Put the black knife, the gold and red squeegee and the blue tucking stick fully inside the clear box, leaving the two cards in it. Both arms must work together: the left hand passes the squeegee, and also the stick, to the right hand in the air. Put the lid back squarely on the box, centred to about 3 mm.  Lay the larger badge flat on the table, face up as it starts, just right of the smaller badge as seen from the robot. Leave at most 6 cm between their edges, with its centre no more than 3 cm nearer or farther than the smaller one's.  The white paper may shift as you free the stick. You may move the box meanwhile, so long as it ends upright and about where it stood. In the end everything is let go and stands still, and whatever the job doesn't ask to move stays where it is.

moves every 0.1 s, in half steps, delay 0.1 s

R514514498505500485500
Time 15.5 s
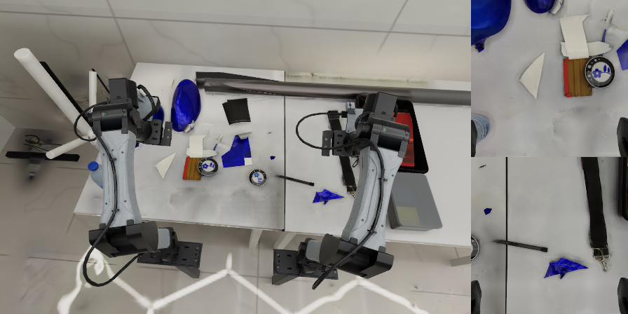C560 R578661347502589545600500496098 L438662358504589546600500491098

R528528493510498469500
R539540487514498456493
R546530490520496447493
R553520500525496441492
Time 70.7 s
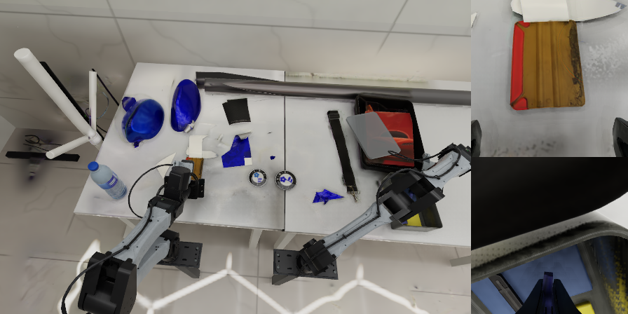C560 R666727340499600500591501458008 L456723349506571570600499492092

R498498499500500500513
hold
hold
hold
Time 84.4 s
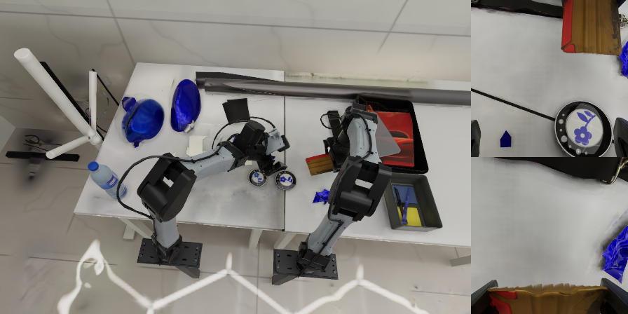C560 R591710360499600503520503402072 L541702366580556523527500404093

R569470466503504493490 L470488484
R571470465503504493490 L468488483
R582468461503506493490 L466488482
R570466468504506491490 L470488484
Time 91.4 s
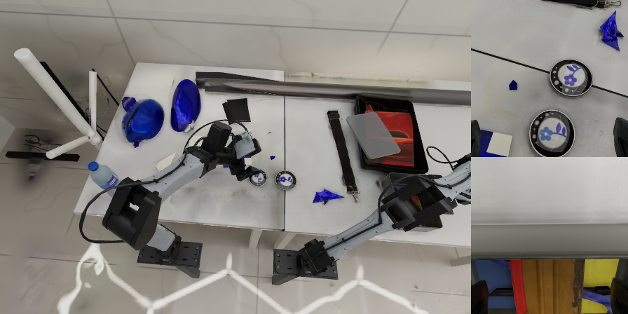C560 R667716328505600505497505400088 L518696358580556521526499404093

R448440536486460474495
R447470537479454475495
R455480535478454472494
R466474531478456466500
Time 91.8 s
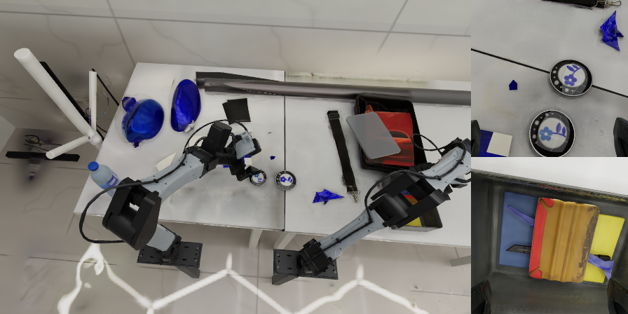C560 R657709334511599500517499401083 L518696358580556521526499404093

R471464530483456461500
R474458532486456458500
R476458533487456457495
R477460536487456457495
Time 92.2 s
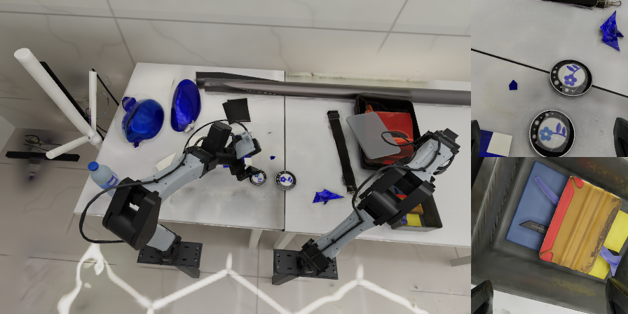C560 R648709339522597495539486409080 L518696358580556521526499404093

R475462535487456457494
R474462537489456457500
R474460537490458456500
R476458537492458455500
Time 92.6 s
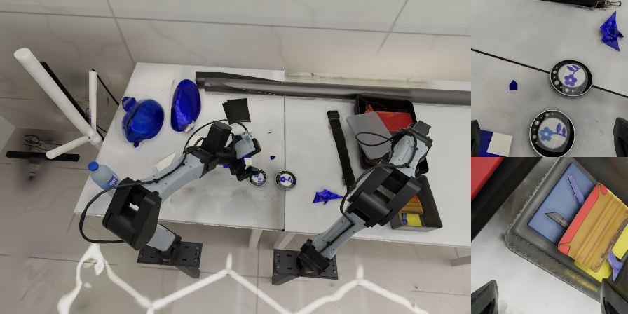C560 R641709344535593494558473423074 L518696358580556521526499404093

R475458539493458453495
R475458539493460453495
R474456541496460452495
R474456543496460452500
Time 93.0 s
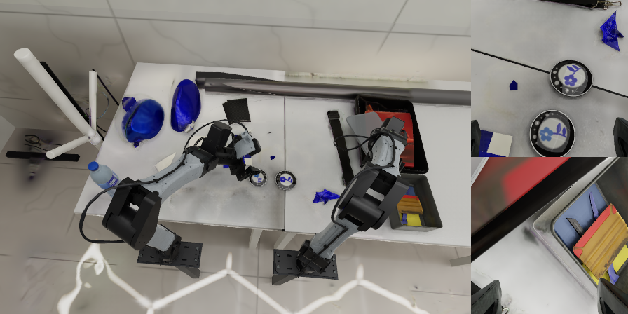C560 R633708350550587498569459441069 L518696358580556521526499404093

R472454542496462452495
R471454544498462451500
R470452546498464451495
R468452545499464449500
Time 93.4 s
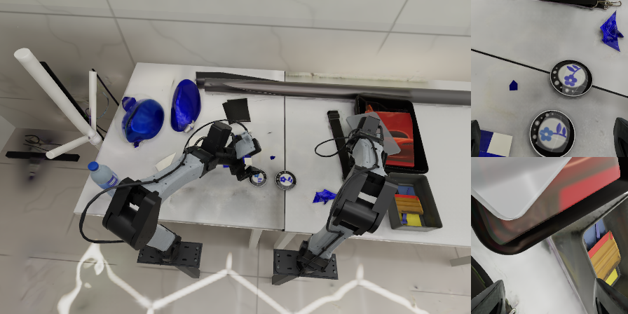C560 R625708356562578506573445461063 L518696358580556521526499404093

R465450548501466450500
R462450549501466450500
R460448548502470448494
R458446549503472446494
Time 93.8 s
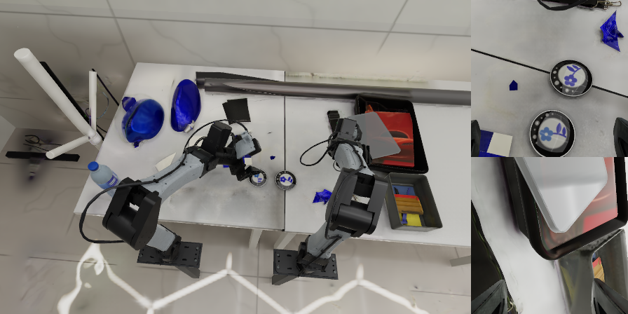C560 R617708363572567517569430482060 L518696358580556521526499404093

R457446551505474447494
R456446552505474447500
R470458556503482446494
R482474562498488446500
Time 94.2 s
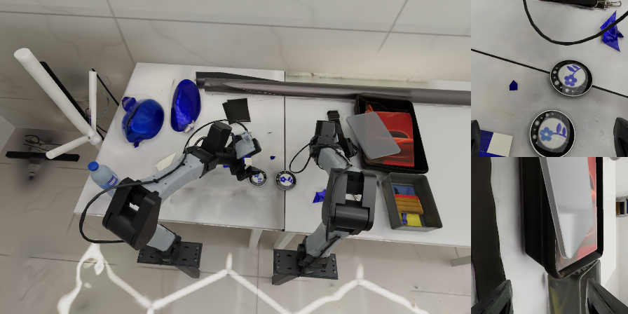C560 R608705371580552529555416497052 L518696358580556521526499404093

R508496568493500448494
R526508567491510452500
R533494562500514458500
R543476555509514467500
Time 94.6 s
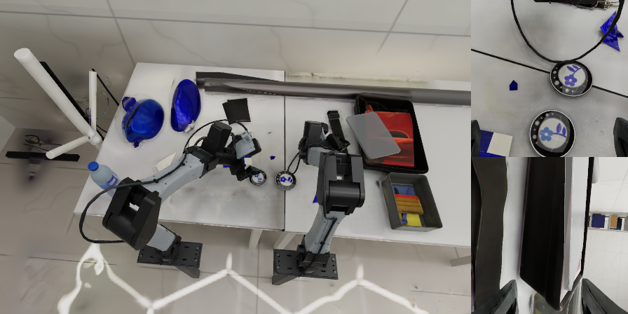C560 R608712381588538529536407511046 L518696358580556521526499404093

R550466540513512473500
R551468532515510478500
R543470517514510484500
R537474510512508488500
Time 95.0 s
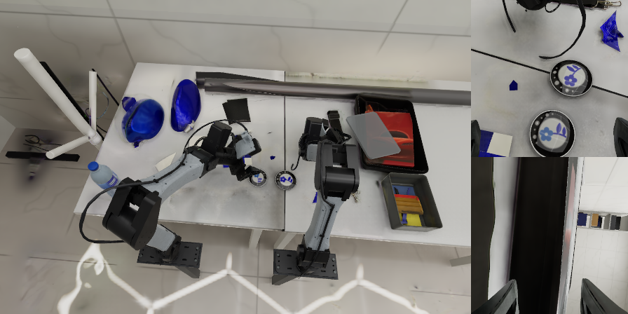C560 R613714389592529527526404513046 L518696358580556521526499404093

R532470508513508491500
R533472509514506493500
R532478508514506493500
R528482506513504495500
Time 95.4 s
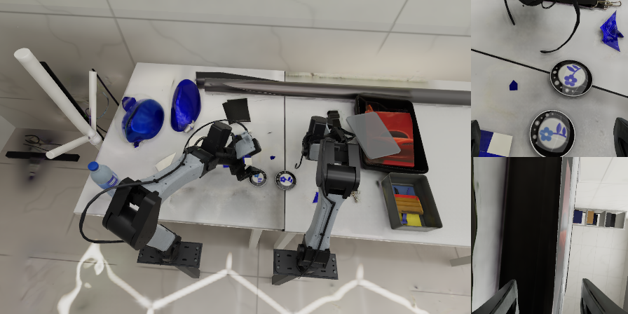C560 R617713390593526525524404512046 L518696358580556521526499404093

R524484509512504497500
R522482510512502497500
R524480511514502498500
R518482508512502497500
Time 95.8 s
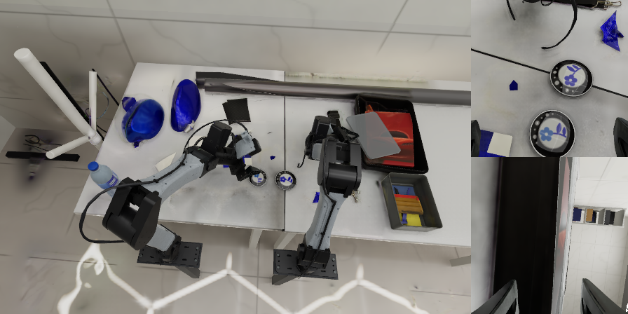C560 R620714390594525524523403512046 L518696358580556521526499404093

R513484506512502497500
R508484506512500497500
R506482505512500497500
R506482505512502497500
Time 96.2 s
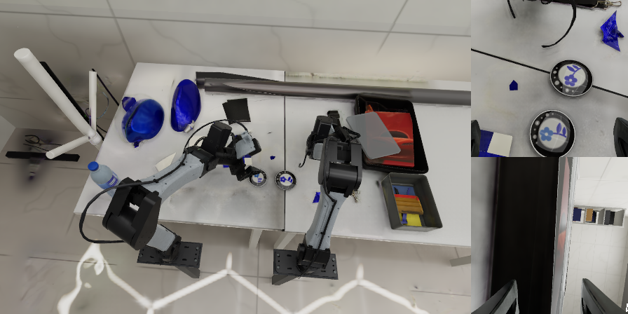C560 R621714391594525524523403512046 L518696358580556521526499404093

R507484503512502497500
R505486503512502499500
R504488502510502498500
R503492499
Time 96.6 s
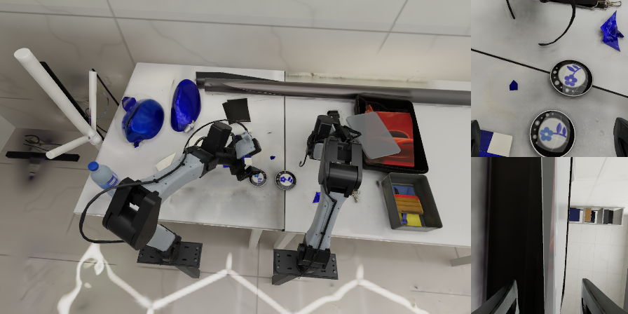C560 R622712391594524525522403508046 L518696358580556521526499404093

R500496500
hold
hold
R502502496
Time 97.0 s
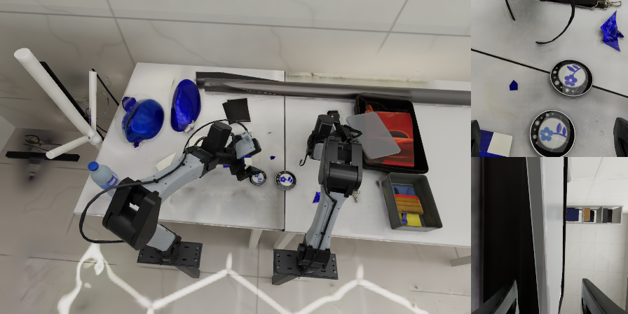C560 R622711392594522526522403505046 L518696358580556521526499404093

R499502497
R499502497
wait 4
R501502498497500501460
R501502498497500501460
R501502498497500501474
R501502498500500500492
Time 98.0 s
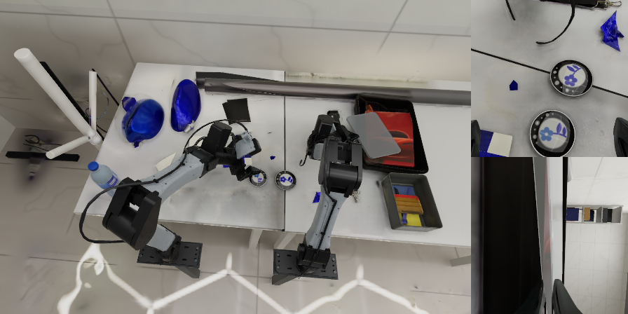C560 R622711391594522525522403506008 L518696358580556521526499404093

R501502498500500500493
R501502498500500500493
R503476488
R506450478500502500494
R514452451500508500494
R523458427501512498494
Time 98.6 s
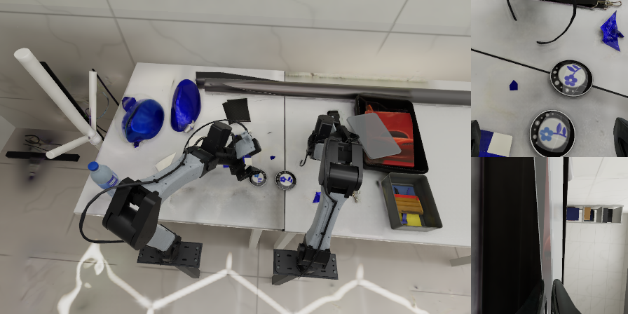C560 R622711390594523524522403508007 L518696358580556521526499404093

R529464414506514496494
R528470410509514495494
R529466412511514494494
R529464414514514493494
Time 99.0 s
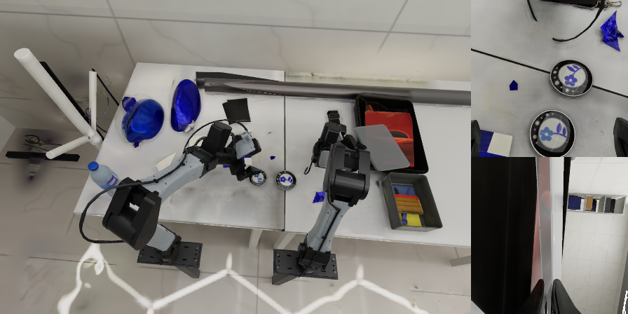C560 R626710376595524517523403510007 L518696358580556521526499404093

R521466441513510495494
R520466443513510495494
R521466441514510493494
R524468423514512493493
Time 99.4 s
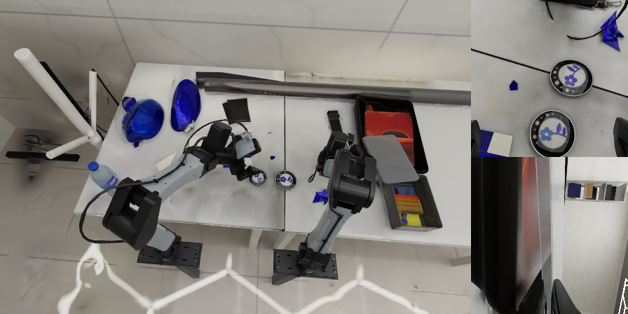C560 R630710365597524511523403508007 L518696358580556521526499404093

R521468444514508493493
R519468445512508492493
R520466443512508492493
R523468427512508492493
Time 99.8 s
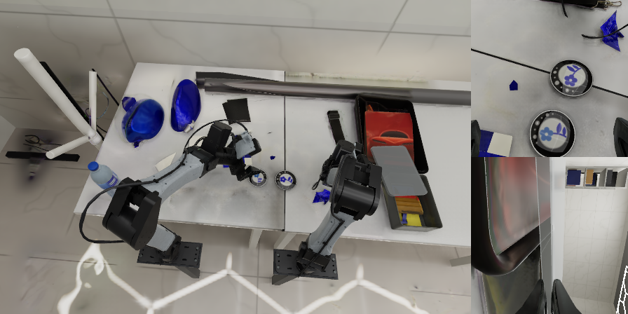C560 R634710353597523505522403505007 L518696358580556521526499404093

R520466447511506494493
R520468452512504492493
R517468457512502492493
R519470449510502492493
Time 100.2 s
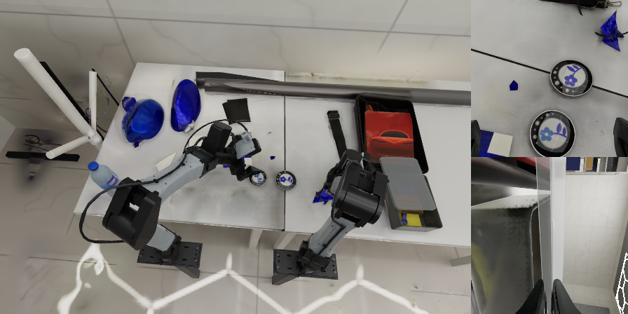C560 R637710341598522498522403503007 L518696358580556521526499404093

R520468452510502492493
R513466477510498492493
R509474491510496492493
R506482496512496492493
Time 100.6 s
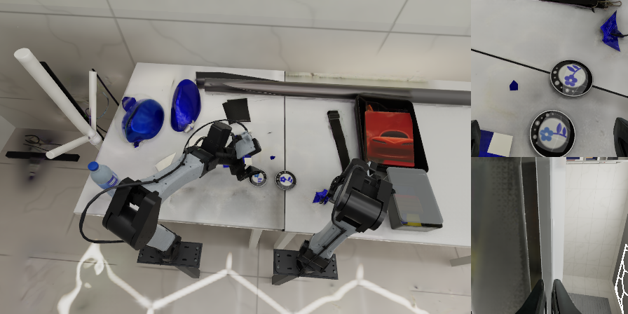C560 R640710332597521493521402502007 L518696358580556521526499404093

R508488493510496493493
R506494492509498495493
R507498494507496494493
R506502496506496496493
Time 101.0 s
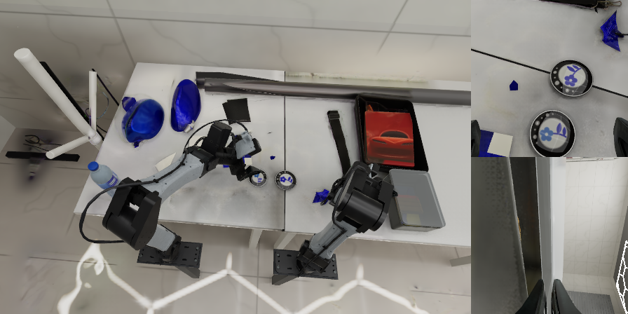C560 R641710330598520492520402499008 L518696358580556521526499404093

R506502496504496495493
R505498498506496496493
R504494502506496496493
R503492503506496496493
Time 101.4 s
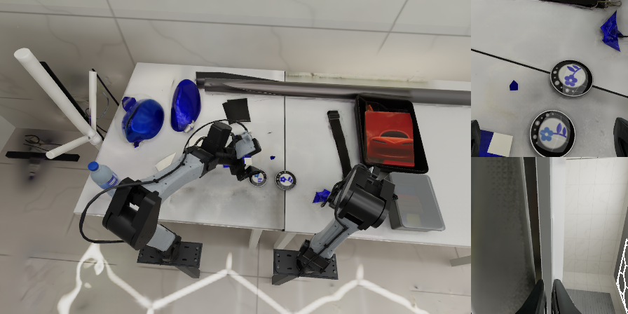C560 R641713328598520491520402499008 L518696358580556521526499404093

R501490507504494495493
R501492507504494495493
R501492507504494495493
R501490507503494497493
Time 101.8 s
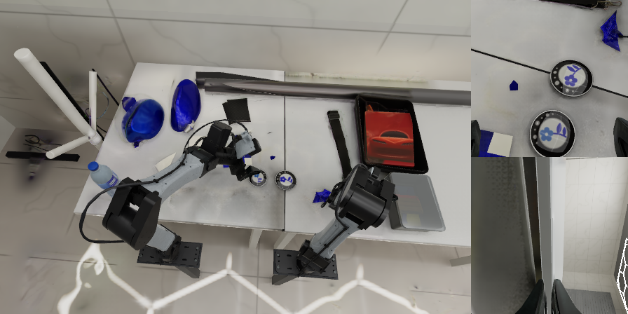C560 R642713328598519492519402499008 L518696358580556521526499404093

R501490507503496497493
R500492504
R501492503
R499494502
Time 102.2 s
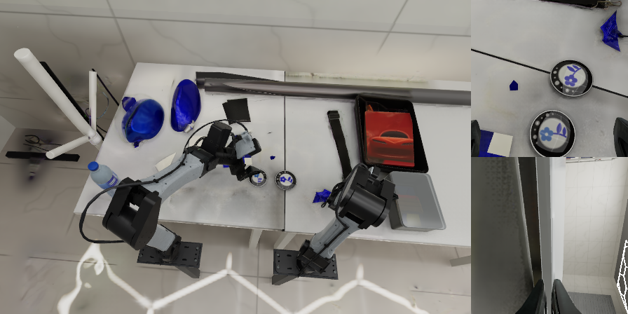C560 R642712328598519494519402498008 L518696358580556521526499404093

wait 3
R499502502
R498508504501500498493
R498508504
R497516503501500498493
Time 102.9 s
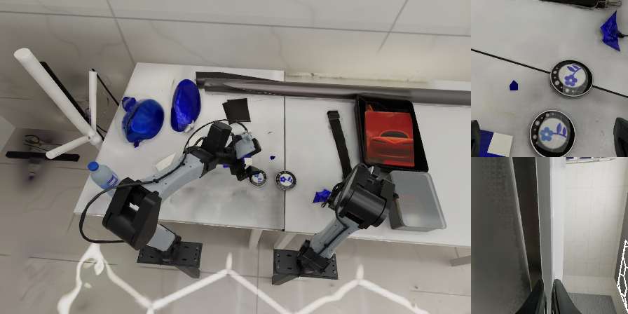C560 R642712329598518494518402497008 L518696358580556521526499404093

R497522503499502497493
R497522501
R498514499
R496512500
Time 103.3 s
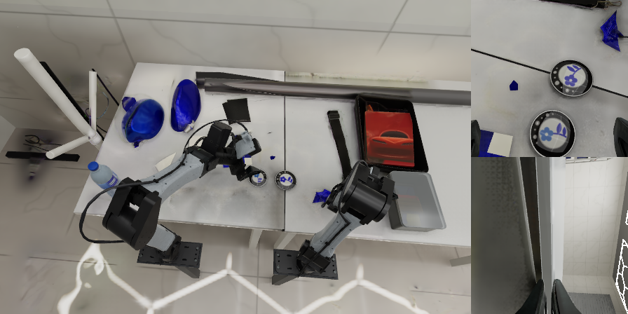C560 R642713329599516494516401496007 L518696358580556521526499404093

R496512500
R496514500
R496514500
R496514500
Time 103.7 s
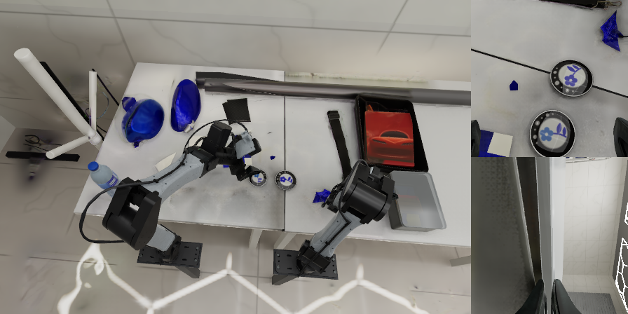C560 R642713329599515494515401496007 L518696358580556521526499404093

R497512501
R497512501
R500508500
hold
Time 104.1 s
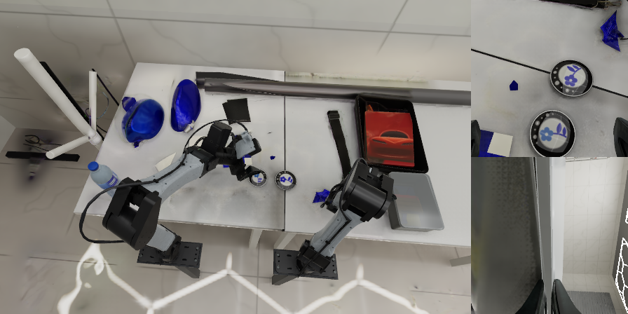C560 R642714329598516493516401497007 L518696358580556521526499404093

hold
R502498505
R501498512
R501498516
R502498519
R501498516
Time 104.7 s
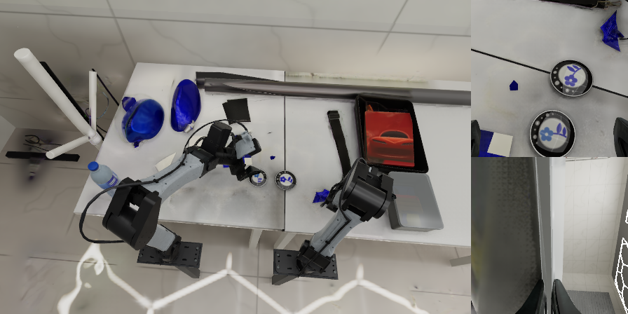C560 R642715330598517492516401497007 L518696358580556521526499404093

R501498512
R502498510
R502498510
R502498510
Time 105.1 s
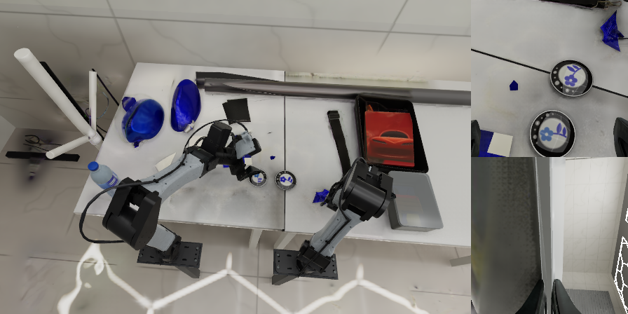C560 R642715330598516492516401497007 L518696358580556521526499404093

R502498510
R502498510
R500498509
R501498507
R499498506
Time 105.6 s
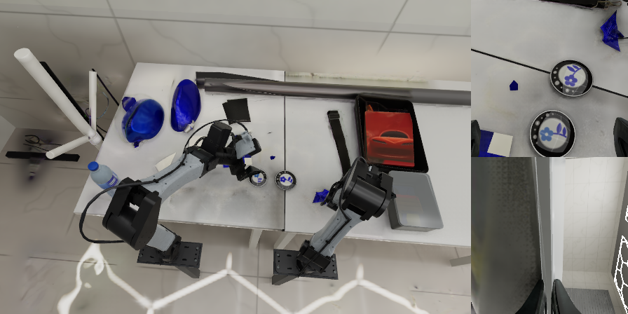C560 R642715330598516491516401497007 L518696358580556521526499404093

R500498504
R500498504
R500498504
R500498504
R500498504
R500498504
R500498504
R500498504
R500498504
R500498504502498501533
R500498504502498501533
R500498500500500500525
R502500486497506501500
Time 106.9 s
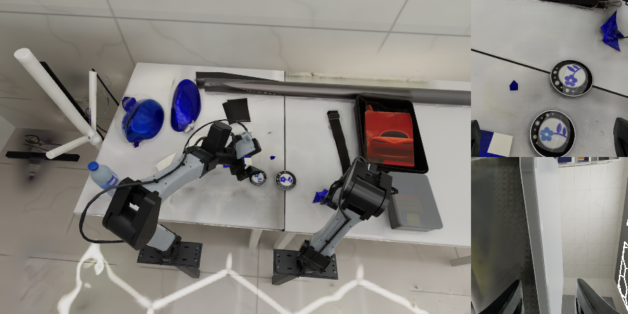C560 R642714333599517496516401496039 L518696358580556522526499404093

R502500481497508501500
R502500481497508501500
R471494482496506500500
R448488485496506500500
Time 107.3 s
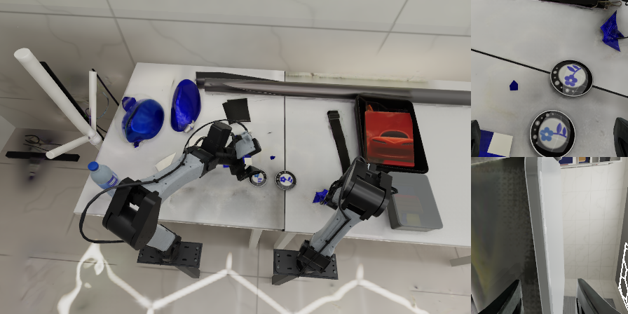C560 R641715333598517496517402496040 L518696358580556522526499404093

R434484485496506500500
R452486489
R463490481495508502510
R467494476492508503510
